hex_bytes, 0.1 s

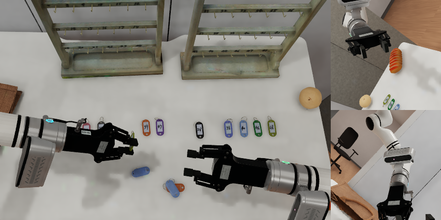R 75 580 118, -99 2 15, 9 -70 70, 36. L -45 641 165, 90 44 1, -37 75 -55, 21. Camera 866, 4 93 36, 100 -4 0

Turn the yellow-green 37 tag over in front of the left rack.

80080C7D980F7FF7FF6C57CB8188107DD7D6826BFD
